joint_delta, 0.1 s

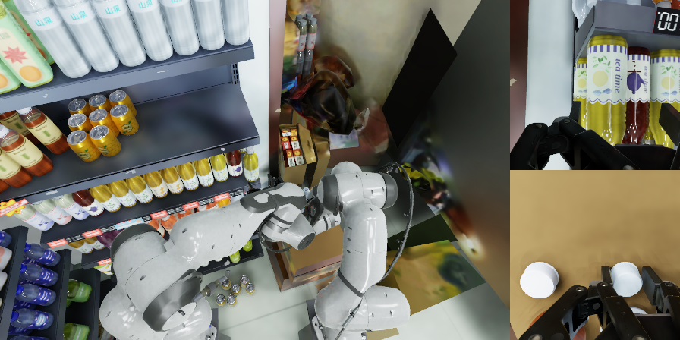R joints -4 45 -1 -134 -23 183 12, 474 -277 -623, 7 1 -100, -10 99 0, 38. L joints 14 3 -69 -136 88 112 -135, 480 -28 -204, 87 35 -34, -38 93 0, 82. Camera -86 8 740, 55 -2 -84, -8 -100 -3

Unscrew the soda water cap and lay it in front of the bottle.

R504499497497500507501516 L500502500501502499499501
